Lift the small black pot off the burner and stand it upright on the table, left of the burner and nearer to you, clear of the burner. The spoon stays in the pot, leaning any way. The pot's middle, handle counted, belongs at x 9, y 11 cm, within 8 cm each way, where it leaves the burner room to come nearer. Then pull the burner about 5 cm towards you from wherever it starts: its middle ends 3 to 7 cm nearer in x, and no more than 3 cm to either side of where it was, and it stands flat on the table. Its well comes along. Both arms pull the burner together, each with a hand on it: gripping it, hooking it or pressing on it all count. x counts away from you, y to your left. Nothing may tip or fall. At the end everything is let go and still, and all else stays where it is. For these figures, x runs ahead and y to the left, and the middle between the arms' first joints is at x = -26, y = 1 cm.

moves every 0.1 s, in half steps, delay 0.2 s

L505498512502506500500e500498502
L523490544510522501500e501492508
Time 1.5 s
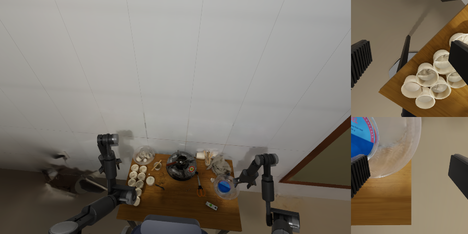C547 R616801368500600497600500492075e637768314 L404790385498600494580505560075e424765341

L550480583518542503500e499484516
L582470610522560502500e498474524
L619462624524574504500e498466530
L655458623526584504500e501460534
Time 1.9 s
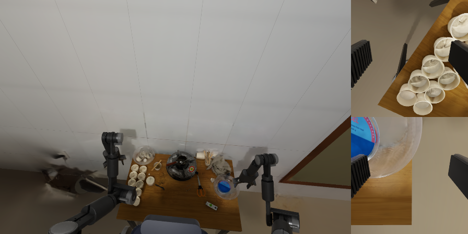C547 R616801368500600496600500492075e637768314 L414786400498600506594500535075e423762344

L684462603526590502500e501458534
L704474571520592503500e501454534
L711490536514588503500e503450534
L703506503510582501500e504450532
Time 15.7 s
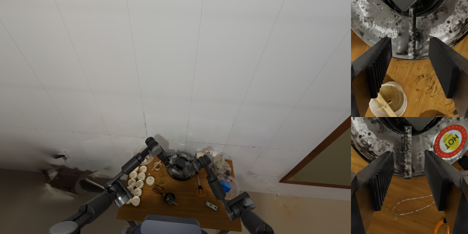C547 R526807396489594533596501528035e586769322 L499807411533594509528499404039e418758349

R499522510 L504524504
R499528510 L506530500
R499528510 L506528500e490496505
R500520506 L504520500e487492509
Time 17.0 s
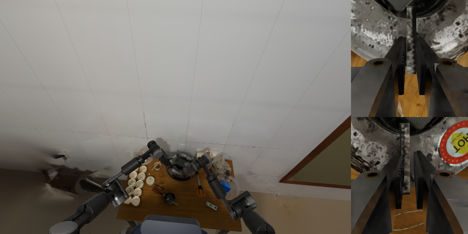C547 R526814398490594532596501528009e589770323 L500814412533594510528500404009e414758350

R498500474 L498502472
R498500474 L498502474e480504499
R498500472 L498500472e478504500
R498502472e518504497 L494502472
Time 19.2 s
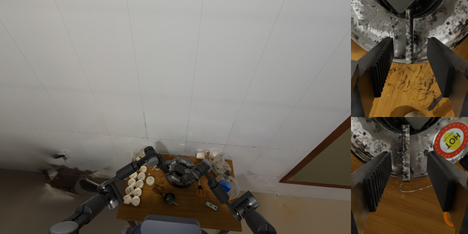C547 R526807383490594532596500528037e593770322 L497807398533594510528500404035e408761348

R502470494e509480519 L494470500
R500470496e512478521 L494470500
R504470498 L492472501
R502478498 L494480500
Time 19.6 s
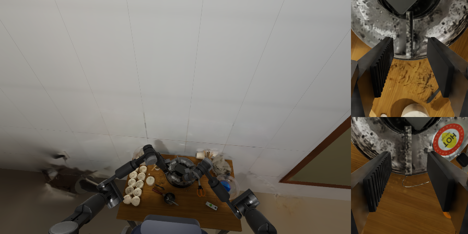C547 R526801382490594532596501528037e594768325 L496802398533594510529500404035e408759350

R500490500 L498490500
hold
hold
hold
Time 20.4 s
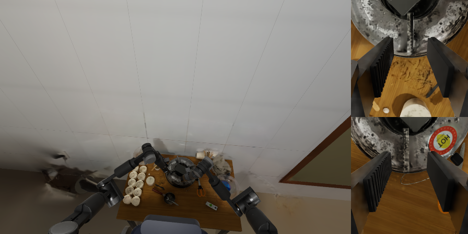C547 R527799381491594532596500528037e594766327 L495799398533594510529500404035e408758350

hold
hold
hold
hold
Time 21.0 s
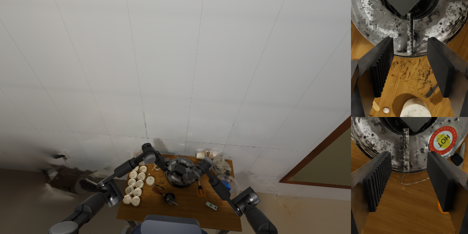C547 R527799381491594532596500528037e594766327 L495799398533594510529500404035e408758350

done
